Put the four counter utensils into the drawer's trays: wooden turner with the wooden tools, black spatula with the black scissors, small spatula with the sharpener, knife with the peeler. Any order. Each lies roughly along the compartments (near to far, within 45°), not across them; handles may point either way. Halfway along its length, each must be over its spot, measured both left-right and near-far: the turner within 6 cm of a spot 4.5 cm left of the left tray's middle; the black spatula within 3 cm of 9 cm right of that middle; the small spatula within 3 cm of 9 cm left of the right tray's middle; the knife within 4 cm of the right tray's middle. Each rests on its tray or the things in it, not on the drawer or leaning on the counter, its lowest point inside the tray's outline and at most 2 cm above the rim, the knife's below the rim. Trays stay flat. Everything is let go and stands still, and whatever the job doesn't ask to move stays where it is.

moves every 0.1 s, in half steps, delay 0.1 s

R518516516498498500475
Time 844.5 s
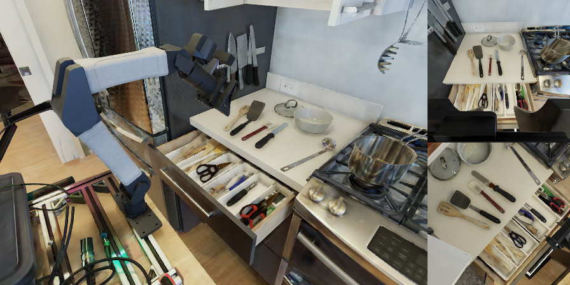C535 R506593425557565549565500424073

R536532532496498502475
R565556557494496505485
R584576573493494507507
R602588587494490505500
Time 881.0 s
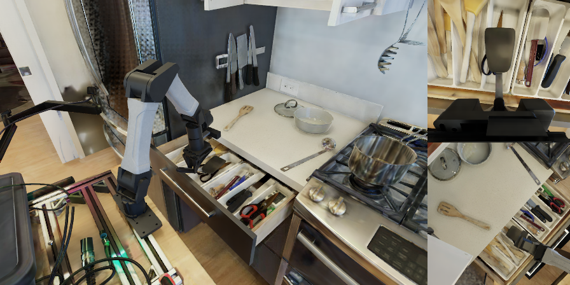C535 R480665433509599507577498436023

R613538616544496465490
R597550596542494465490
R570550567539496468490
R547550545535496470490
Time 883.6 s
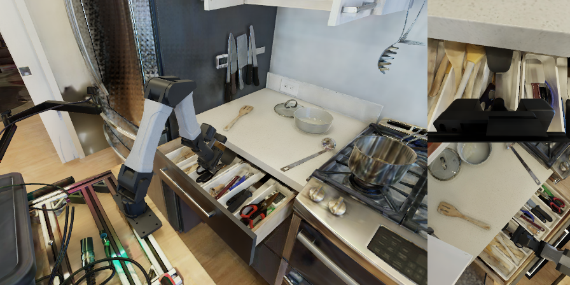C535 R497683450537581545578499437031

hold
R506460495504498498500
R511422493508496495500
R513368507509494493500
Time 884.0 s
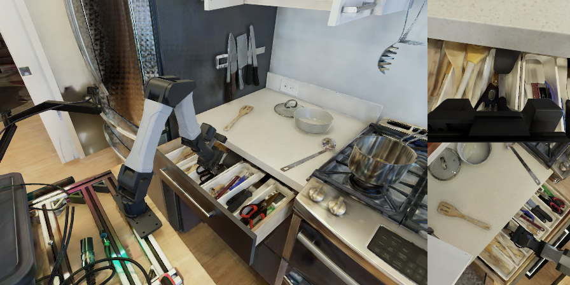C535 R497681450538581545578499437040

R515332523511494493500
R511324549510494495500
R509332567506492497500
R509366585500492500500
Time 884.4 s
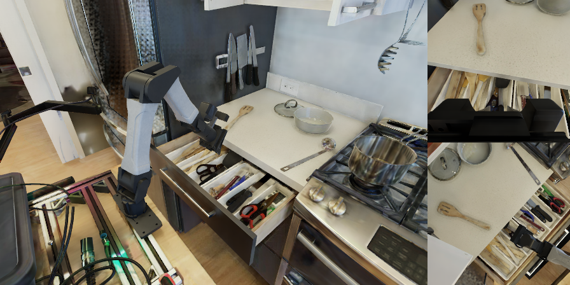C535 R503655458543572554579499439040

R508394596494490505500
R520440610490492505500
R536484623487492507500
R542534622483492510500
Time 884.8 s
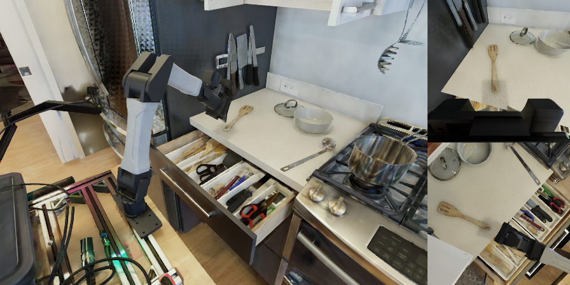C535 R510631482544564563582500443040

R545560618481490512500
R541566600483490510500
R534560589485490510500
R511546543485490510500
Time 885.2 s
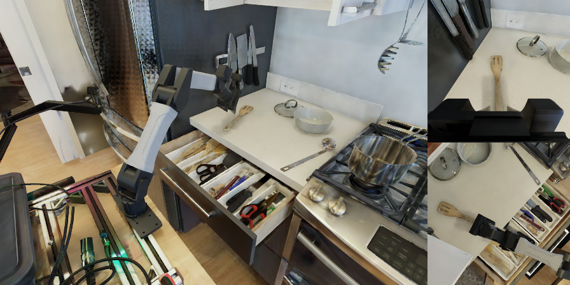C535 R521636506542565564584499446040

R493532507485492510500
R478528478483494510500
R480518480489496507500
R485512488493498507500
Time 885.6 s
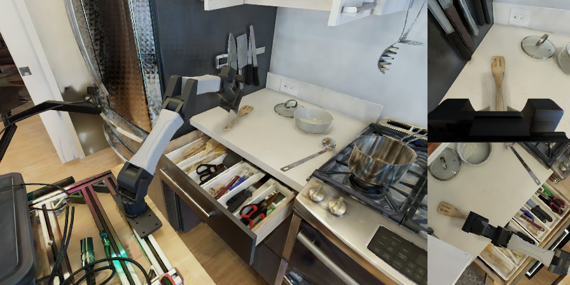C535 R523639510540567562585498447040

R487510489494498505500
R487510489494498505500
R489506493
R493502495
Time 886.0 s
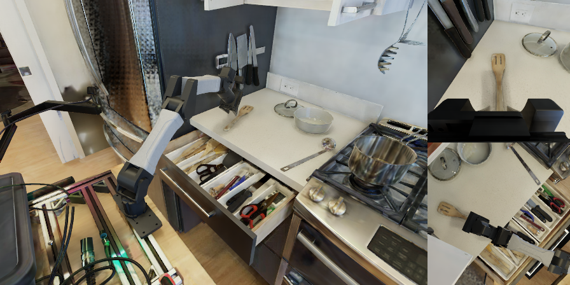C535 R522641509538570561585499448040

R496496498
R500492500
R502492502
R502488502
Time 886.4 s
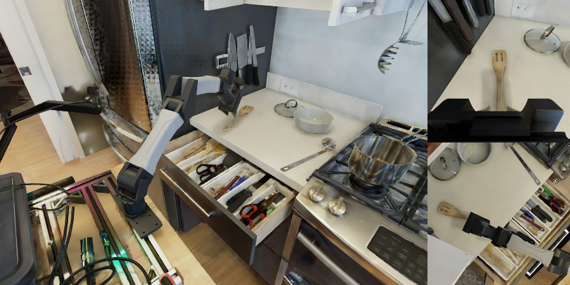C535 R521642508537571560586499449040

R502486504
R502488504
R502488504
R502488504
R507500507
R511512513506500497500
R514526515
R516540516
R513552513502500500500
R511568509
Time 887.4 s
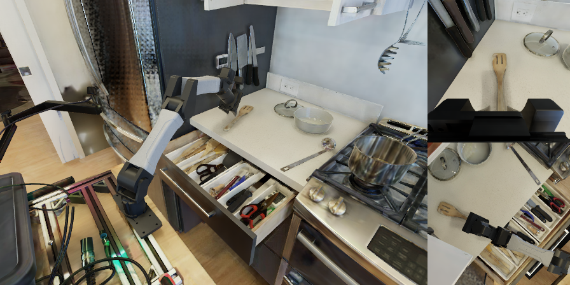C535 R522641510538569562586499449040

R509576505494500503500
R508580503492500503500
R508570501494500503500
R508556501
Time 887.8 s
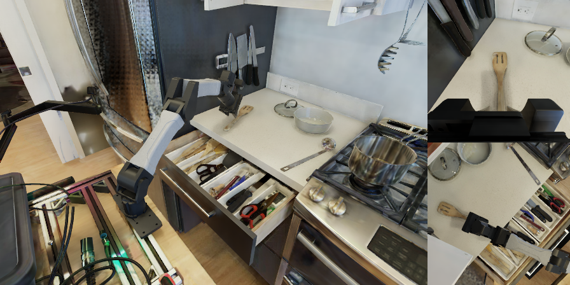C535 R522645511537569562586499449040

R508544503
R508542501
R508544501
R508544499
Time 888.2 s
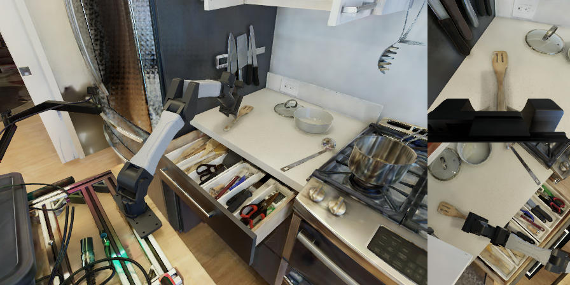C535 R522646511537569562586499449040

R506544499
R506544497
R504536496
R502520496
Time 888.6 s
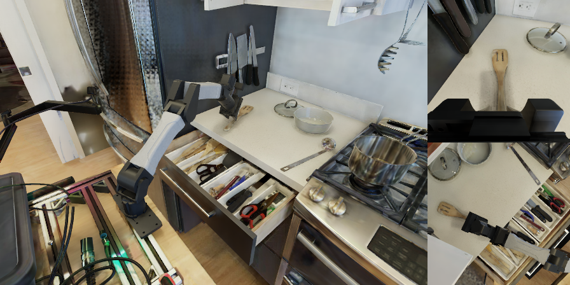C535 R522650511537569562586499449040

R502504500
R502494502
R500494500
R500494500
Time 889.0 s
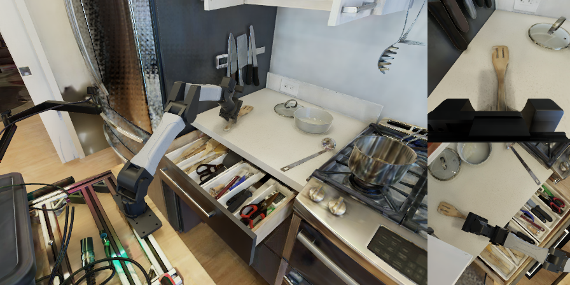C535 R522652511537570561586499449040

R500494500
R500496500
R500496500
R500496500
R500496500
R500496500
R500496500500500500460
R500494500500500500460
R500494500500500500474
R500494500500500500482
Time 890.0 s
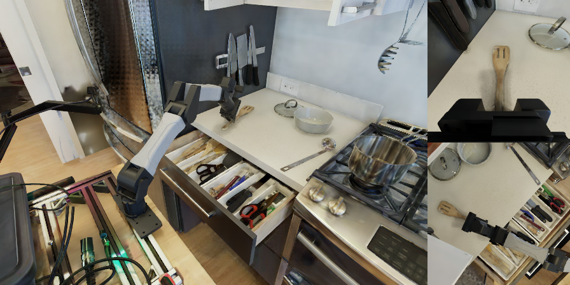C535 R522652511537570561586499449018

R500494500500500500482
R500494500500500500482
R493472495500504500490
R487450491498508500490
R469424475500512500490
R451398459500516500490
R420384446504518498490
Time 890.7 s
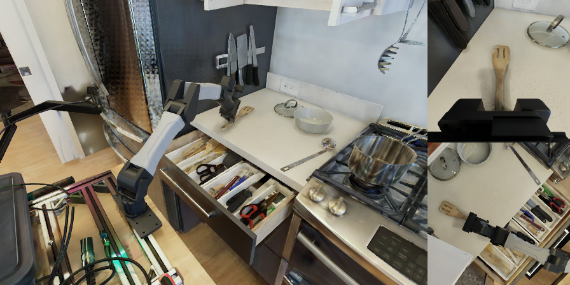C535 R520650508537573558585499448018

R404376448511520495490
R381394439513522493490
R372414432515524492490
R365438420513526495490
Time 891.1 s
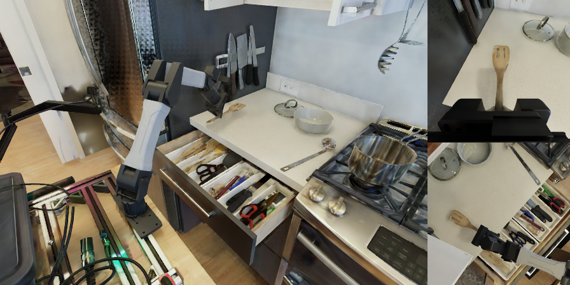C535 R502637495540574554582497443018

R360452413514528496490
R363464410512530497490
R363472410510530499490
R374484417508530501490
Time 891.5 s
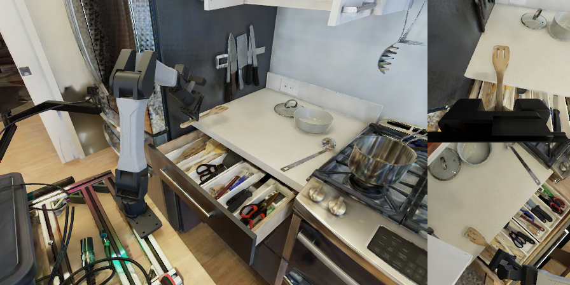C535 R476632479544574550578496438018

R382500416503530506490
R401518424495530509490
R414532431489530513490
R438540450485526514490
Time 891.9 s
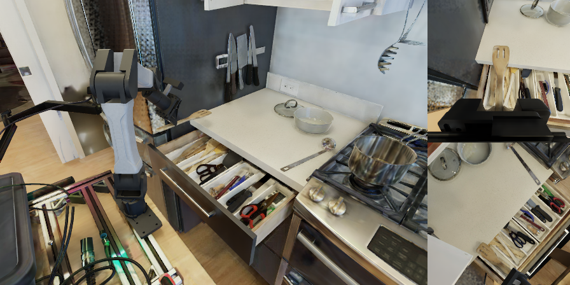C535 R455632469545576547574498433018

R454544463484524516490
R477536474487518509490
R490524485491514507490
R493508495496508504490
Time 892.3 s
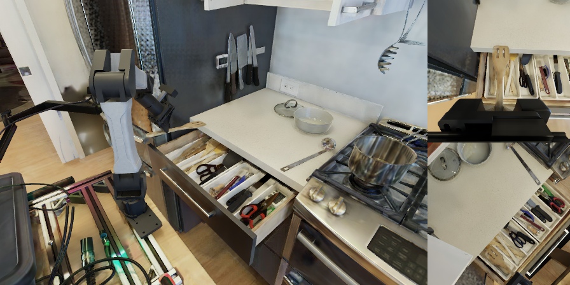C535 R448638463543582537568497427018

R494500503500506502490
R495498507
R495498507
R496500504
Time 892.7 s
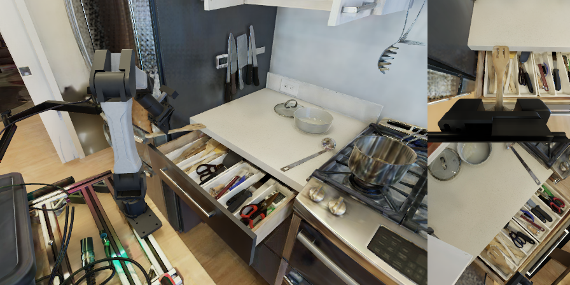C535 R448638463543583536567497426018

R496502500
hold
hold
hold
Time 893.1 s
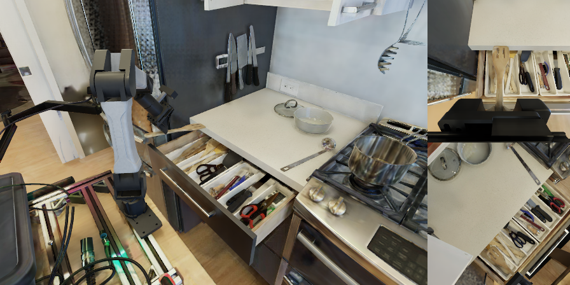C535 R447638463543583535566498425018

R504498502
R504498502
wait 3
R495522494504500496490
R487544487507498493490
R478572482509498491490
R476588479509498491490
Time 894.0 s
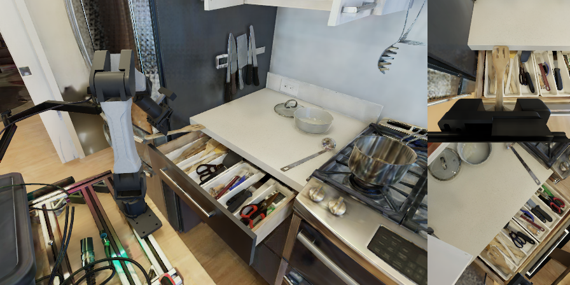C535 R446642462545582536567496425018

R481582494511500495490
R489576507514502498490
R502556522510502503490
R511540531507500507490
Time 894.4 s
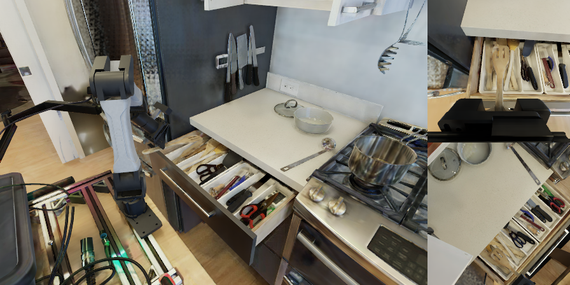C535 R443655458547580536568493427018

R529526547503500510490
R545520559501498512490
R563514580505494510490
R572512589507492505490
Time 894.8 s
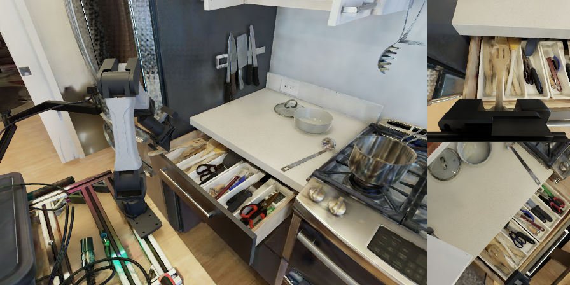C535 R449660463546582534566495425018

R576518590510488497490
R580524592513488491490
R569532579520488484490
R560536570526488477490
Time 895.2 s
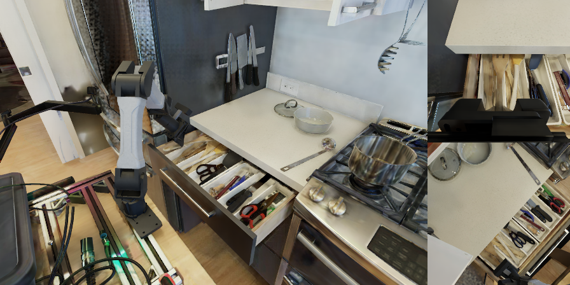C535 R463664476548579538566496425018

R540534552527490475490
R528534537527492473490
R514532519525496475490
R503530510523496475490
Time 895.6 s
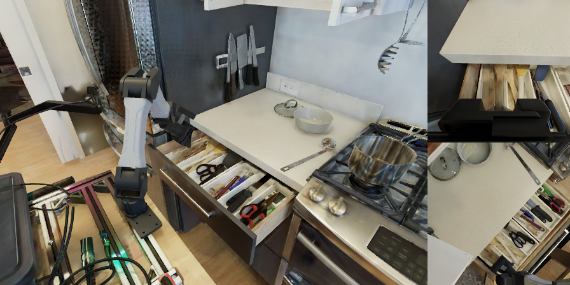C535 R469671483554570547567497426018

R492528503522496480490
R486526500520496484490
R488526497513498493490
R490530497506500499490
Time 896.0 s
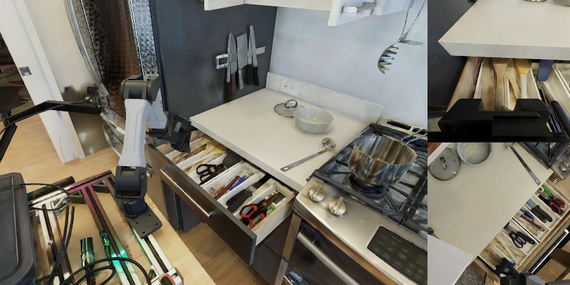C535 R467678481559561552568496427018

R494518499
R496510500
R496504500
R496504500
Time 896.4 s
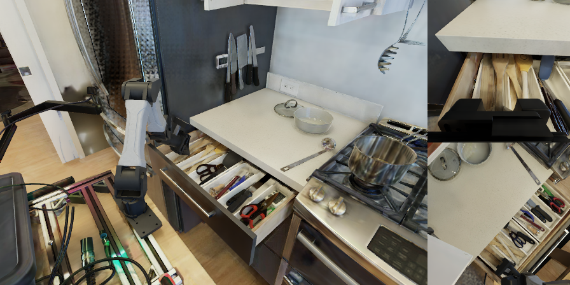C535 R467680481560560553568496427018

R496504500
R496504500
R496504500
R496504498
R496504498
R496504496
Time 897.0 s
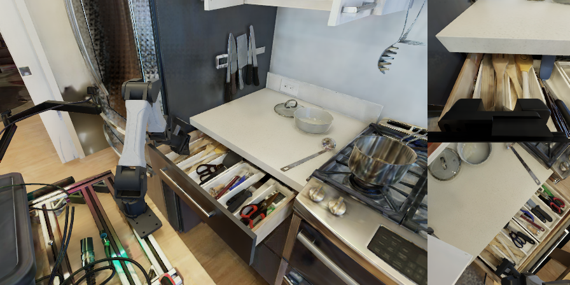C535 R467680482560560553568497427018

R496504496
R498504496
R498504498
R498502498
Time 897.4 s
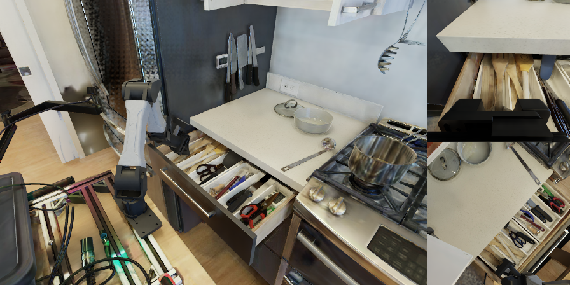C535 R467681482560560554568498427018

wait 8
R500502498500500500516
R500502498500500500516
R500500498500500500516
hold
R501472492500500500500
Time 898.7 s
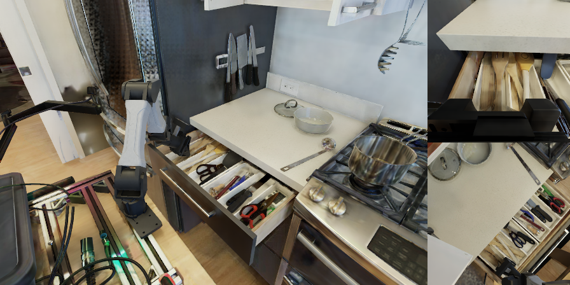C535 R466681481559560554569498427035

R500448484498498500500
R492402479496498502524
R484358486498498504524
R477334488498500504514
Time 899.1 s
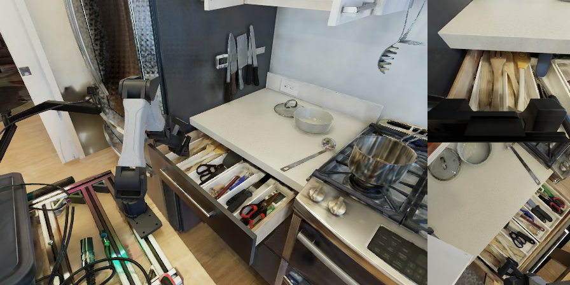C535 R465676477557563552569497428053

R468334483495502507500
R469366473489502507500
R472388469485504506500
R487432469484504504500
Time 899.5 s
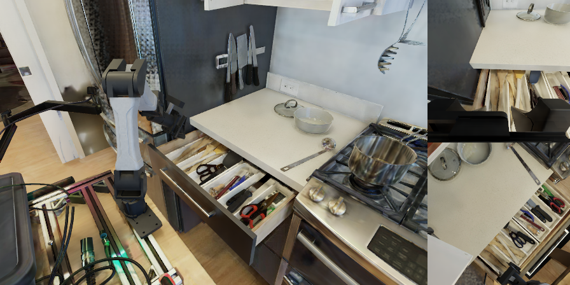C535 R460650479555563555570501429059

R495464472486504502500
R504484477490504501500
R504486483494504501500
R505480493
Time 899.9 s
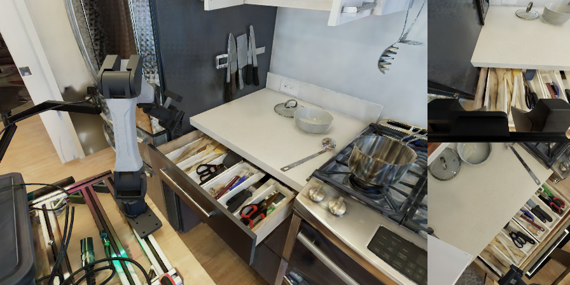C535 R458646475554567550570497428059

R506476499
R505474506
R505474510506502499500
R505480510506502497500
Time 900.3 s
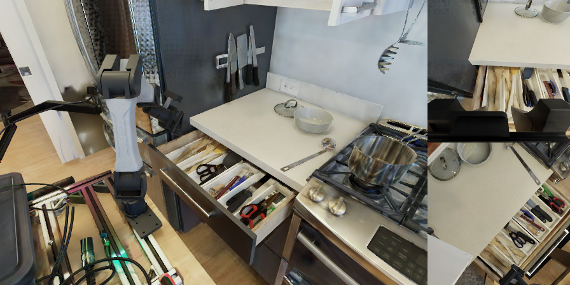C535 R458645474554568549569496428059

R504490504
R504500500
R504502498
R504502500
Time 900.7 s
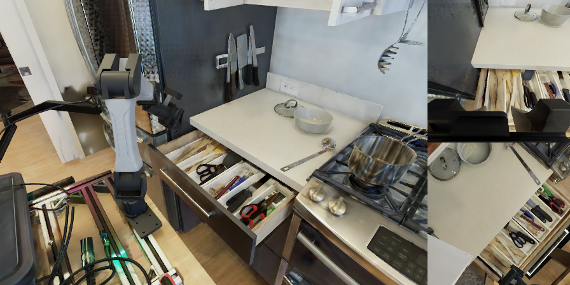C535 R459643475555567550569498428059

R504504500
R502504500
R500504500
R500504500
